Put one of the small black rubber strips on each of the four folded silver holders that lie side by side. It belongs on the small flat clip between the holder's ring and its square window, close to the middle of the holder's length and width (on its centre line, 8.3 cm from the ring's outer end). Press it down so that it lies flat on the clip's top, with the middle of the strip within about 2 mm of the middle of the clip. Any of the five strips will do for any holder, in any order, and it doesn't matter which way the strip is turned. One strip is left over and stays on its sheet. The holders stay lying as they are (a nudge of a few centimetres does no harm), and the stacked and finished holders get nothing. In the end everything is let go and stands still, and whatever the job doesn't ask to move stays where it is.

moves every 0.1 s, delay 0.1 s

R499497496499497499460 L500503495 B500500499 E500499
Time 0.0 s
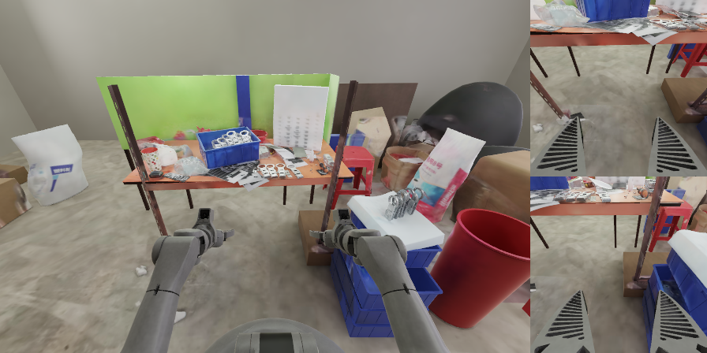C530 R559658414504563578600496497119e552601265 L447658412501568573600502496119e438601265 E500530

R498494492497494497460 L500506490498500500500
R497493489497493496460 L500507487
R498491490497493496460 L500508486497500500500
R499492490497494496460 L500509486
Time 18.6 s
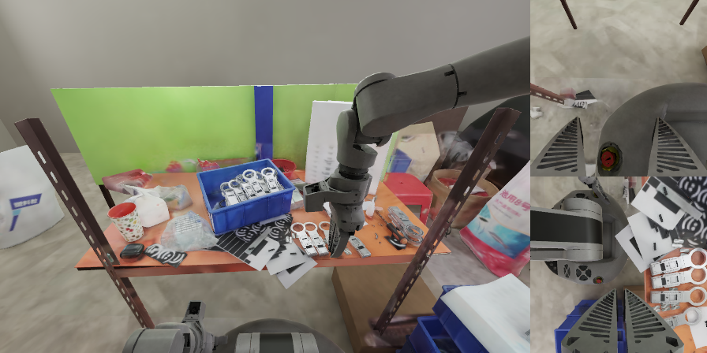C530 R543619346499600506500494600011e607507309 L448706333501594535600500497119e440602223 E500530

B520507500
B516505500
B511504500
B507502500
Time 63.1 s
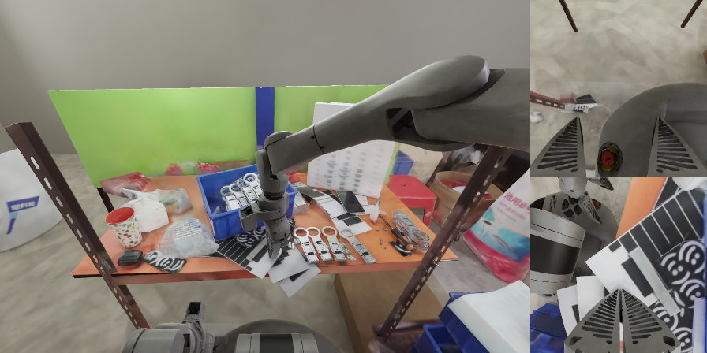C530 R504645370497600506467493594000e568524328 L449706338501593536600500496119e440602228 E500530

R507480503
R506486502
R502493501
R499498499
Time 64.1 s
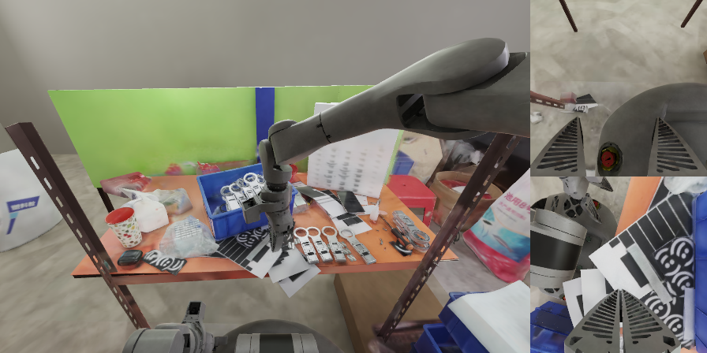C530 R506639371497600506468493594000e570520328 L449706338501593536600500496119e440602228 E500530

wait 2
R498505499
R496509499
R495511498
R496509499
R497507499
R497506500
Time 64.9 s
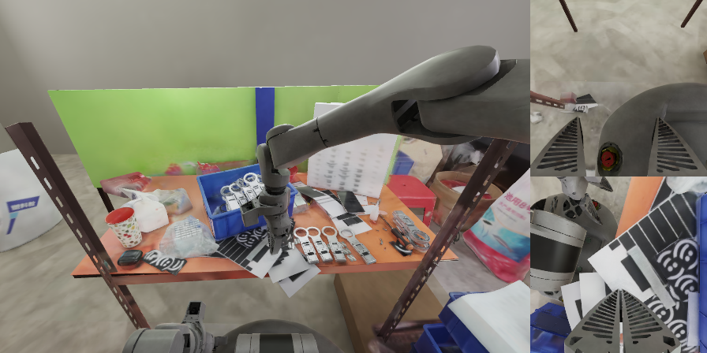C530 R505642370497600506468493595000e569522328 L449706338501593536600500496119e440602228 E500530

R498506500
R499507501
R499507501
R499506501
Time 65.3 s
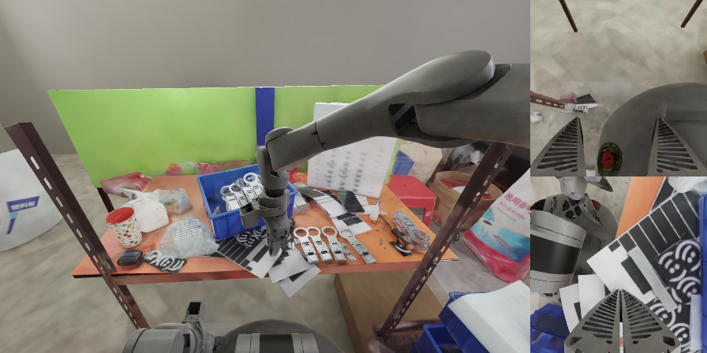C530 R505643370497600506469493595000e568523328 L449706338501593536600500496119e440602228 E500530

R500505501
R500503501
R500503501
R501503501
R501503501
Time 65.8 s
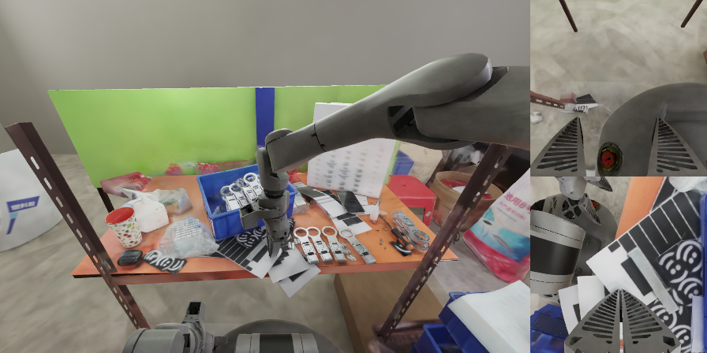C530 R504644370497600506469493595000e568524328 L449706338501593536600500496119e440602228 E500530

R501502501
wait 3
R500498500
R500496500
R500496500500500500514
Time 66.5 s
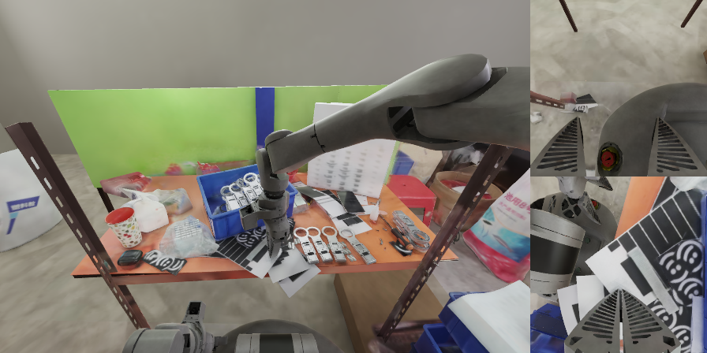C530 R504644370497600506468493594000e568524328 L449706338501593536600500496119e440602228 E500530

R500497500500500500512
R500493500500500500511
R501489501
R504488502
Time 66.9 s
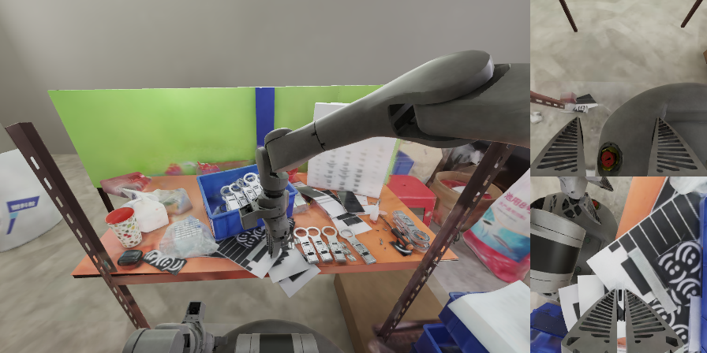C530 R504643370497600507467493594011e568523328 L449706338501593536600500496119e440602228 E500530

R507490502
R505494501
R502497500
hold
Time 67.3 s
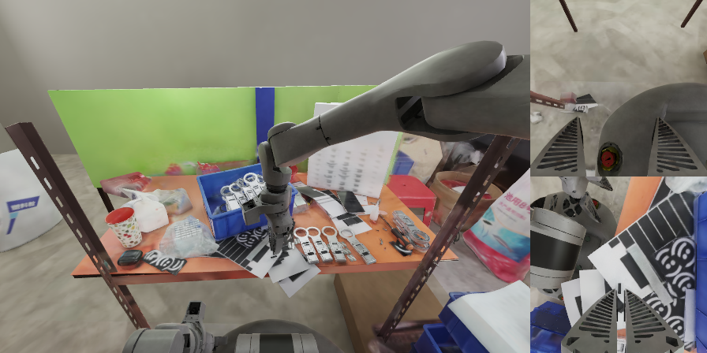C530 R506640371497600507468492594011e570521328 L449706338501593536600500496119e440602228 E500530

hold
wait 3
R497503499
R495506498501501501500
R495506499
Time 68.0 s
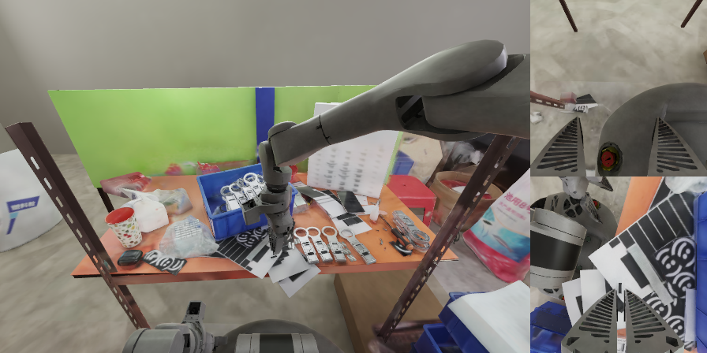C530 R506640370497600507468492594011e570521328 L449706338501593536600500496119e440602228 E500530

R497505499
R497505500
R497505501
R497505501
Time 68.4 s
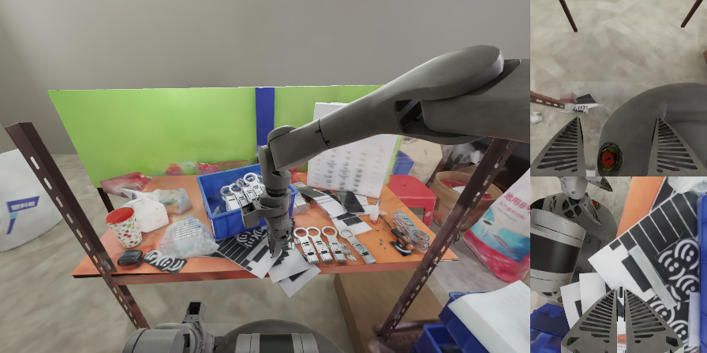C530 R505643370496600507468492595011e570522328 L449706338501593536600500496119e440602228 E500530

R497505501
R498505501
R499504502
R499504502
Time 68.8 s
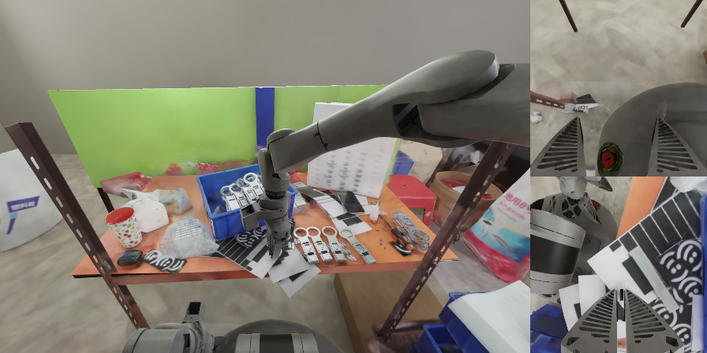C530 R505644369496600507469492595011e569523328 L449706338501593536600500496119e440602228 E500530

R499504502
R499503502
R499502503
R499501503
